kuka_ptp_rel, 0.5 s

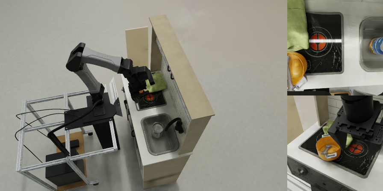R joints -17 74 55 -53 -1 -18, 222 -79 103, 31 -7 -95, -1 -100 8, 73. Camera 103 -773 1135, 14 55 -82, 97 -23 0

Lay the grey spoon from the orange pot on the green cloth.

PTP_REL {A1 11.93, A2 4.50, A3 2.71, A4 -7.46, A5 -0.12, A6 0.79}
GRIP(73.4)
